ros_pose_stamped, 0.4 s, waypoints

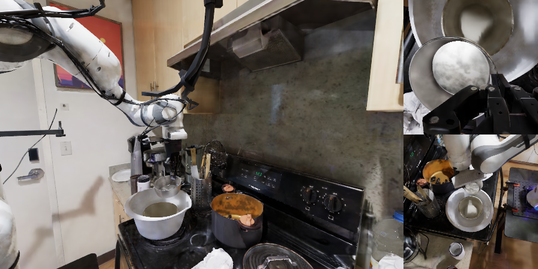R 493 144 249, -2 -1 -100, 85 52 -2, 4. Camera 145 -452 518, 64 75 -12, 76 -65 0
pose: {position: {x: 0.4930, y: 0.1444, z: 0.2489}, orientation: {x: -0.490, y: -0.871, z: 0.009, w: 0.005}}
gripper: {position: 0.0037}

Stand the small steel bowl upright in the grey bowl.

pose: {position: {x: 0.4888, y: 0.2125, z: 0.1389}, orientation: {x: -0.507, y: -0.862, z: 0.001, w: -0.002}}
gripper: {position: 0.0004}
